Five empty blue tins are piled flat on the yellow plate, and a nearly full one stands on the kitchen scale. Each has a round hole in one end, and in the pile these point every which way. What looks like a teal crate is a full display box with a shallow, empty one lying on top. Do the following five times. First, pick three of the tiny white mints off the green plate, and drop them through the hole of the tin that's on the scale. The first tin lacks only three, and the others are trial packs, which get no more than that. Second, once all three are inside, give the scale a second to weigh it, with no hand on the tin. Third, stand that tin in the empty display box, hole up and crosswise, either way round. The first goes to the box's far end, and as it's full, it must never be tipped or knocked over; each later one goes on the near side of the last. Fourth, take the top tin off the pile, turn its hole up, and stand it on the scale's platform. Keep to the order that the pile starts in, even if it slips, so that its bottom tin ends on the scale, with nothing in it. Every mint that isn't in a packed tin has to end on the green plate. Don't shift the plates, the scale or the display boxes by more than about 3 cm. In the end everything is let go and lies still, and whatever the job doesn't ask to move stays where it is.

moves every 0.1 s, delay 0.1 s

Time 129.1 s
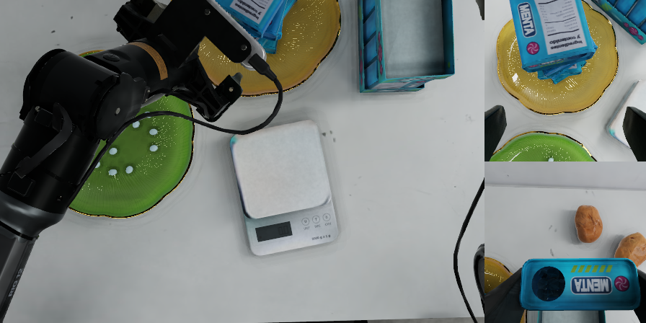C588 R549648326497577564600498507079 L484655284533588533570500429099

hold
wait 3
R500503500
R500506500
R500508500
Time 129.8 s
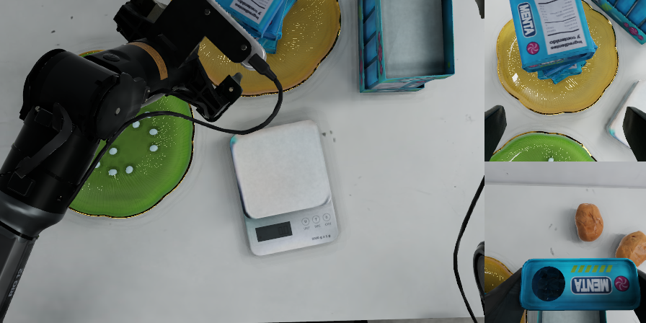C588 R550650326497578562600498507079 L484655284533588533570500429099

R500508501
R500504502
R500503502
R500502502
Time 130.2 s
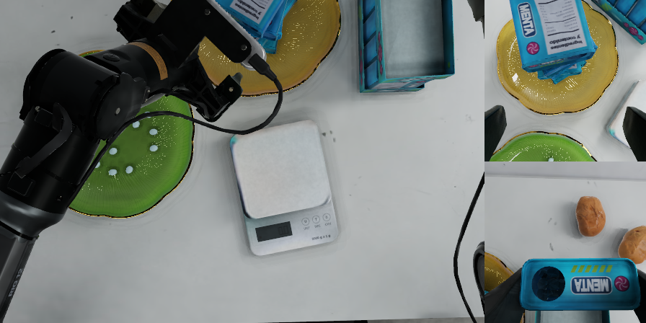C588 R550653325497579562600498507079 L484655284533588533570500429099

R500501502
R500501502
R501501502
R501500502
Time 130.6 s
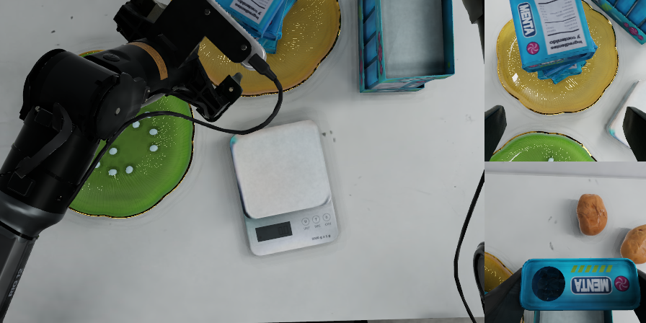C588 R549656326497579561600498508079 L484655284533588533570500429099

R501501501
R501501501
R501500502
R501501502
